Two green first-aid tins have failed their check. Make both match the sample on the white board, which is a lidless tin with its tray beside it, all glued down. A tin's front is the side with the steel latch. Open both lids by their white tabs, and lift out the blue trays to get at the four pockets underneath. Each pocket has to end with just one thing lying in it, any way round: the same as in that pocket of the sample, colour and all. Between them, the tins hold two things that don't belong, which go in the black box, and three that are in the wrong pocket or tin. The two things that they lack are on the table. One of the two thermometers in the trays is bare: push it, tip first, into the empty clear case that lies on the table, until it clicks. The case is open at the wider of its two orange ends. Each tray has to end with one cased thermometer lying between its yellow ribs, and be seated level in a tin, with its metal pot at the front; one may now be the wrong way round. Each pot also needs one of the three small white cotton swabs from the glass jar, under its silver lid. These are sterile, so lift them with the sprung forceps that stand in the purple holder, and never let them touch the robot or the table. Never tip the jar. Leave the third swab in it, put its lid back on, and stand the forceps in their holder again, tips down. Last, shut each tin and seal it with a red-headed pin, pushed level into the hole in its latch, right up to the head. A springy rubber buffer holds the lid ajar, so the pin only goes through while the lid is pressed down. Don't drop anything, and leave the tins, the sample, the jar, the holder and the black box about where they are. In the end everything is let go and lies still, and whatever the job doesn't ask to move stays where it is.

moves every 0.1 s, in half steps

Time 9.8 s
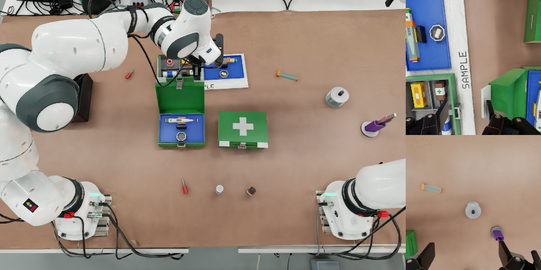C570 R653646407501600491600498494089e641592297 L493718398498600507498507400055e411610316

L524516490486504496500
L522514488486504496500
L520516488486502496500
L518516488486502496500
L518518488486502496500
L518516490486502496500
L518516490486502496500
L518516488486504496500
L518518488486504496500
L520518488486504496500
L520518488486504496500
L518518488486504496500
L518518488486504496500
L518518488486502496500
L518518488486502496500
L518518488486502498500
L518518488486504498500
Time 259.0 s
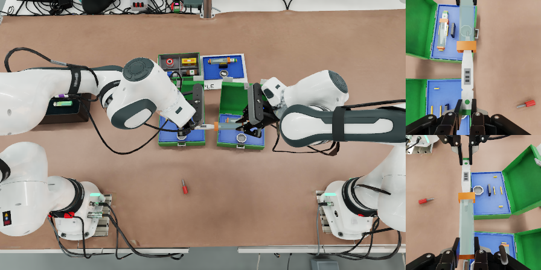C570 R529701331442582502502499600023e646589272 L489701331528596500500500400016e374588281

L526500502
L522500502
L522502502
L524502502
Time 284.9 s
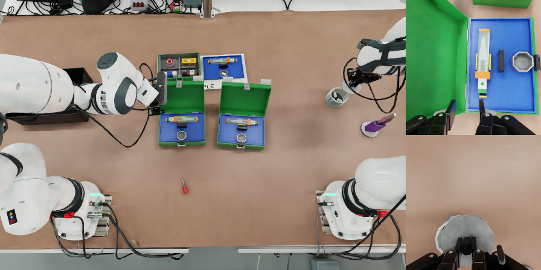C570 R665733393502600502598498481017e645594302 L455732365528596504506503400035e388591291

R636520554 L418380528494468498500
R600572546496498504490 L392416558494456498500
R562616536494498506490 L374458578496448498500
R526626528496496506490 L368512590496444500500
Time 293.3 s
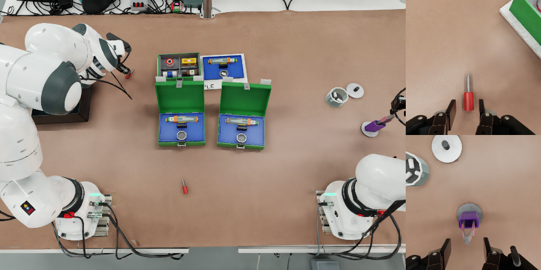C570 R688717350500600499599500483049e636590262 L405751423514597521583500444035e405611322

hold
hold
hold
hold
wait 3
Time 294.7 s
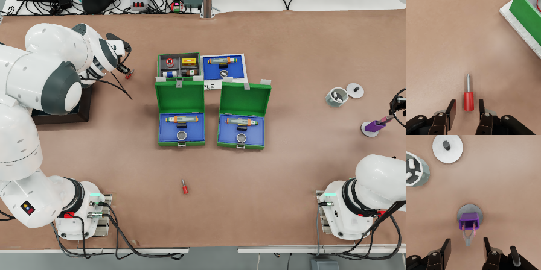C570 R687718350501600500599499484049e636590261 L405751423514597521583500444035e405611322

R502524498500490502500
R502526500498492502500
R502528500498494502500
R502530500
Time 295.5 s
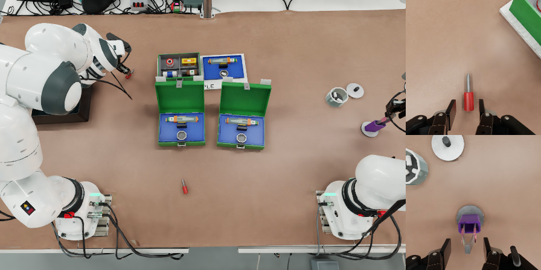C570 R687723350501600500599500486049e638589265 L405751423514597521583500444035e405611322

R502528498
R502526498
R502528498
R502528500
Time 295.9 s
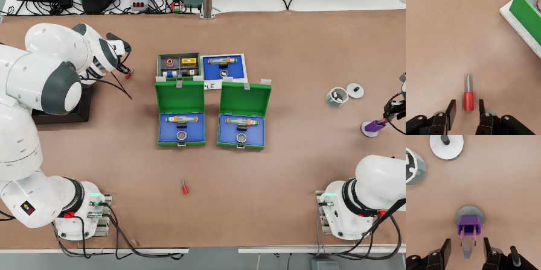C570 R687726350501600500599499486049e640589268 L405751423514597521583500444035e405611322

R502528500
R502530498
R502528498
R502528498
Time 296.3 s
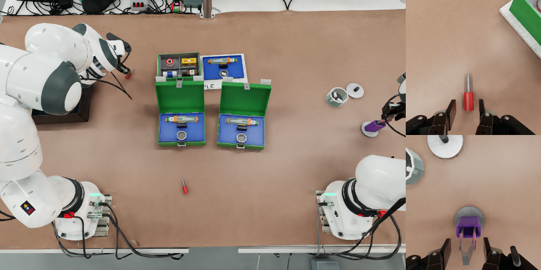C570 R687729350501600500599499486049e641589270 L405751423514597521583500444035e405611322

R500528498
R500528500
R500530500
R500528498
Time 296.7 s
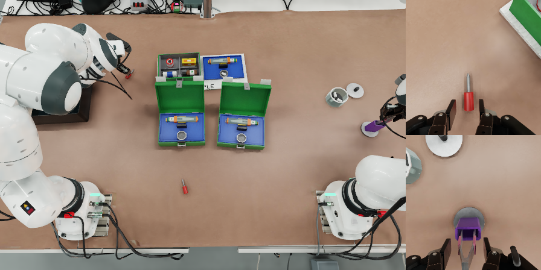C570 R687732350501600500599499486049e642589273 L405751423514597521583500444035e405611322

R500522498
R500516498
R500512498
R500508500
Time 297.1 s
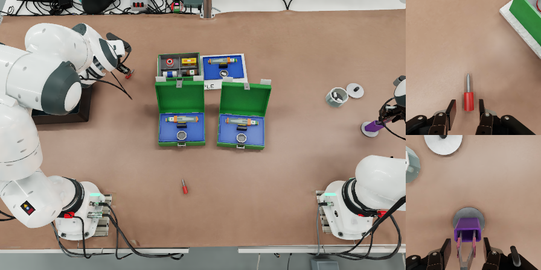C570 R688733350501600500599499487049e643589274 L405751423514597521583500444035e405611322

R500508500
R498506500
R498506500
R498506500
R498506500
R498506500
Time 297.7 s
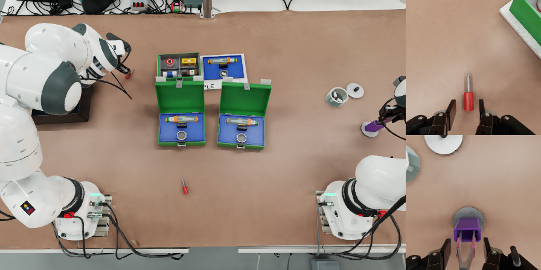C570 R688733350501600500599499488049e643589275 L405751423514597521583500444035e405611322

R498506502
R498504502
hold
hold
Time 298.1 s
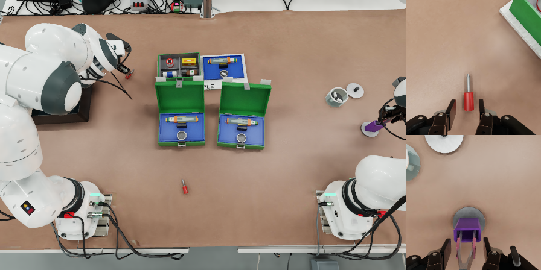C570 R688734350500600499599500488049e643589275 L405751423514597521583500444035e405611322

hold
hold
R500498502502500500474
R500498502500500500474
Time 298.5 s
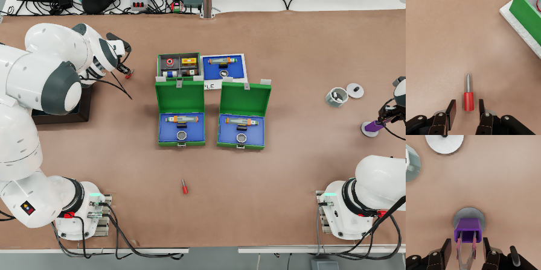C570 R687734350500600500599500488048e643589275 L405751423514597521583500444035e405611322

R500500500500500500475
R500500500500500500491
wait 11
R500478500
R500456500
R500434500
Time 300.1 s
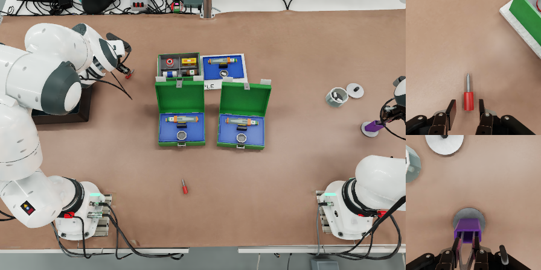C570 R688734350500600500599500488024e643589275 L405751423514597521583500444035e405611322

R498414498
R498398496
R498392494
R498388492
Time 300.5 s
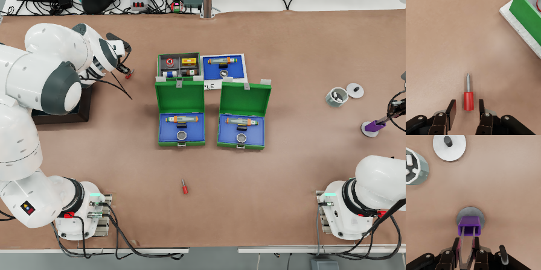C570 R688723351498600500599502488024e640589267 L405751423514597521583500444035e405611322

R498388490
R476406522
R454424552
R424456588
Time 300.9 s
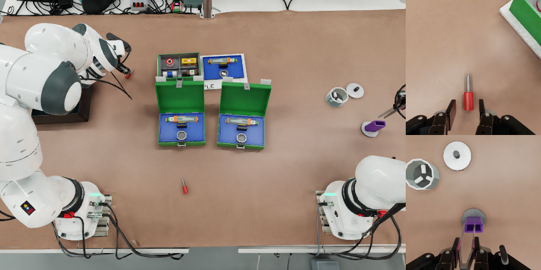C570 R684711356499600502599501489024e637590260 L405751423514597521583500444035e405611322

R404482614496504498500
R398500626494504500500
R402512636492506500500
R408520644494506500500
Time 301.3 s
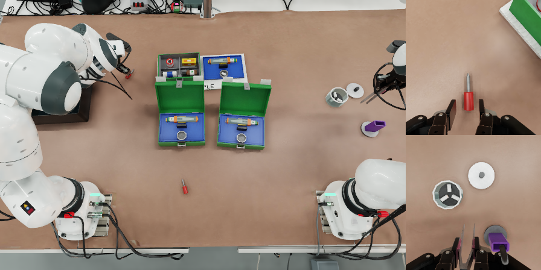C570 R670710370500600502599501490024e638589267 L405751423514597521583500444035e405611322

R412522650494506498500
R430540624496506498500
R448556598496506500500
R474552562496506500500
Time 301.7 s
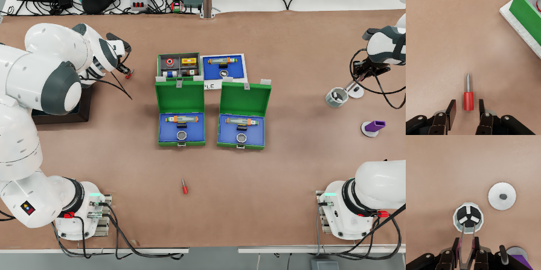C570 R656715388500600501599500490024e640589285 L405751423514597521583500444035e405611322

R494538534498506500500
R504518518498506498500
R504502512500506498500
R504492510
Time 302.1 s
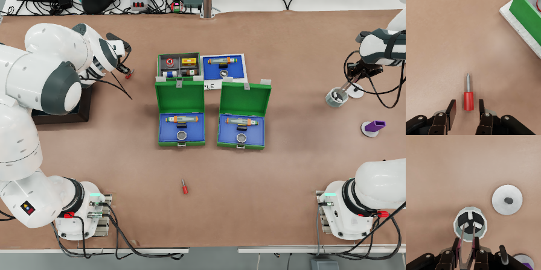C570 R655722391499600499599501489024e641591293 L405751423514597521583500444035e405611322

R504490510
R504490508
R504490508
R502490508
R502490508
R504490508
R504490508
R504490508
R504490508
R504490508
R502492506
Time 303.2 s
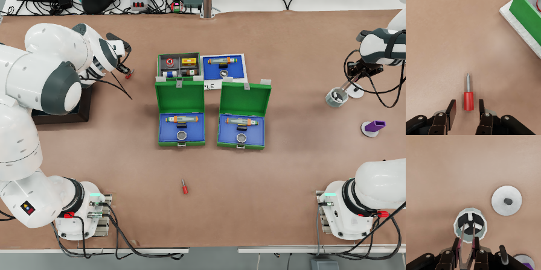C570 R655722392499600500599501488024e641591293 L405751423514597521583500444035e405611322

R502494504
R502496500
hold
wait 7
R502500496
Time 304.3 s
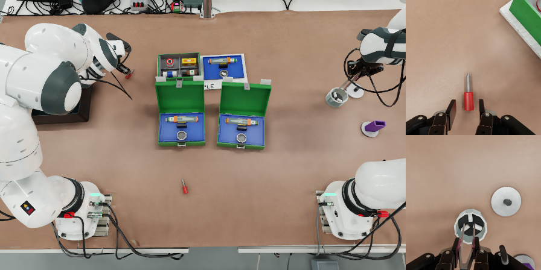C570 R655721393500600500599500487024e641591293 L405751423514597521583500444035e405611322

hold
hold
hold
R502506500500494500500
R502510502500486500500
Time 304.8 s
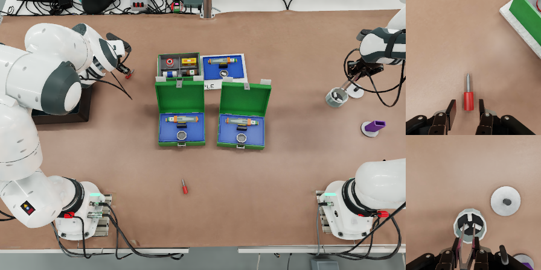C570 R656721392500600500599500487024e641591293 L405751423514597521583500444035e405611322

R500516502500480500500
R500522504500476500500
R502522504500480500500
R504524506502486500500
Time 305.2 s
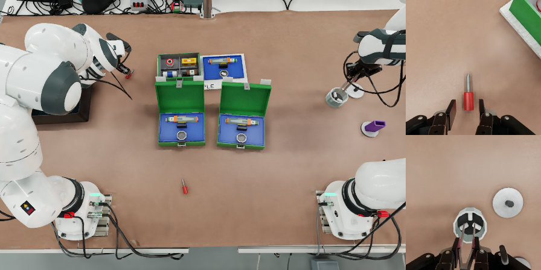C570 R655723392500600499600500495024e641591294 L405751423514597521583500444035e405611322

R504524510502490500500
R504526512504492500500
R504528512504494500500
R504526512504494502500
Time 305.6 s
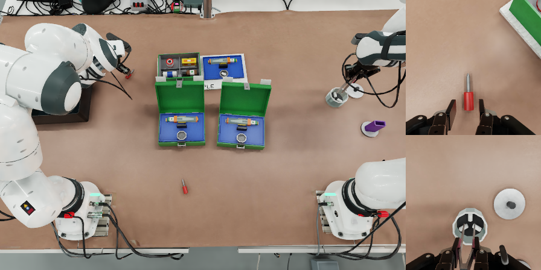C570 R655726392500600498600499497024e641592296 L405751423514597521583500444035e405611322

R506526510504494502500
R506526510504494500500
R506526512
R506526512
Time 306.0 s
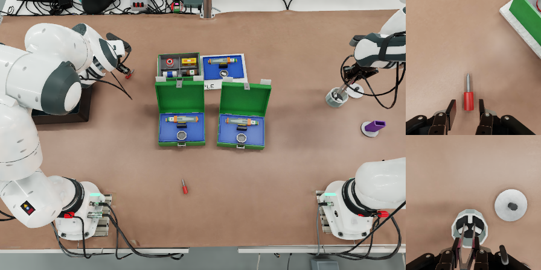C570 R655728392500600498600499498024e642592298 L405751423514597521583500444035e405611322

R504524510
R504518510
R506514510
R506510508
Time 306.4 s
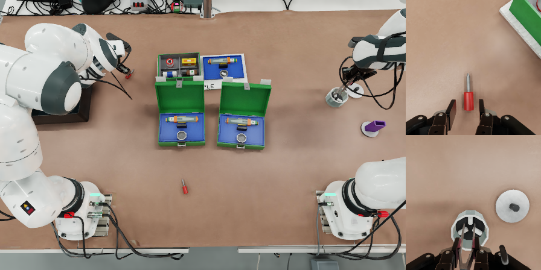C570 R655730392500600498600500498024e642593300 L405751423514597521583500444035e405611322

R506508508
R506506508
R506506508
R506506508
R506506508
R506506508
R506506506
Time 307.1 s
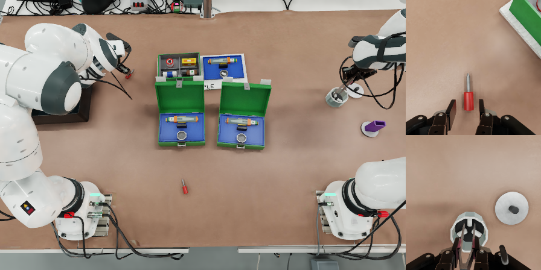C570 R655730393501600499600499499024e642593300 L405751423514597521583500444035e405611322

R504508502
R500506500
hold
hold
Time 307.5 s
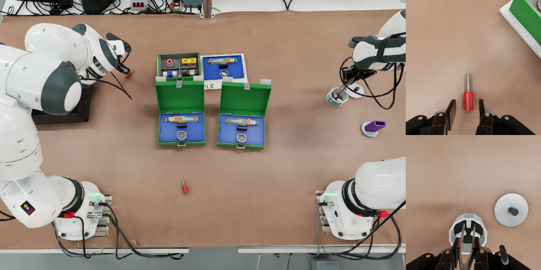C570 R656731394501600500600499500024e642593301 L405751423514597521583500444035e405611322

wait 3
R500506498
R498512498
R498514496
R496518496
R496520494
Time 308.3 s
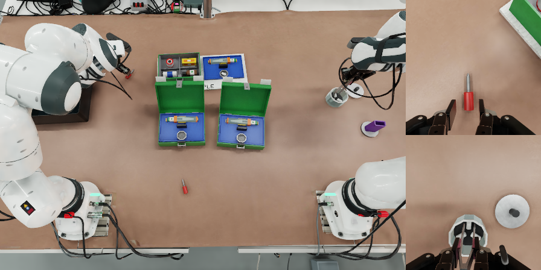C570 R656733394501600500600499500024e642593302 L405751423514597521583500444035e405611322

R496518494
R496512494
R498506494
R498502494
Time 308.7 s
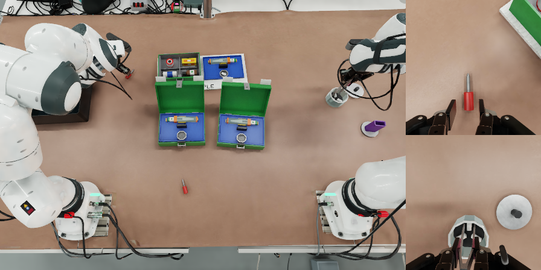C570 R655734394501600500600499500024e642594303 L405751423514597521583500444035e405611322

R498500494
R498500494
R498500494
R498500494
R498500496
R498500496
R498500496
R498500496
R498500496
R498500494
R498500494
R498500494
R500500500
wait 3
R500500500500500500494
R500500500500500500494
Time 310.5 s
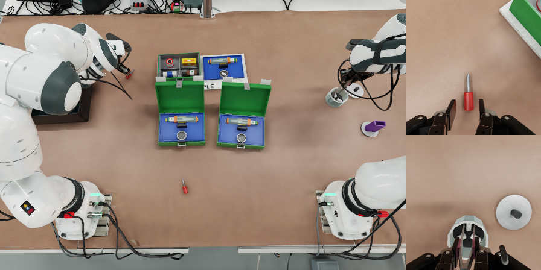C570 R656735394501600500600499500022e642594303 L405751423514597521583500444035e405611322

R500500500500500500494
hold
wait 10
R500480498
R500462496
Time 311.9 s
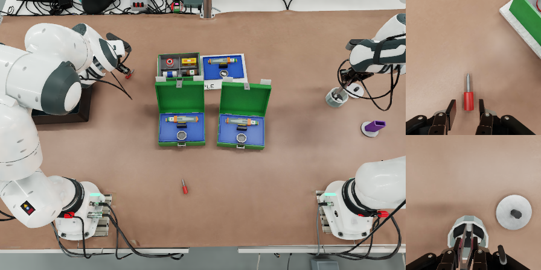C570 R656734394501600500600499500020e642594303 L405751423514597521583500444035e405611322

R500440494
R498422492
R494402488
R492388488
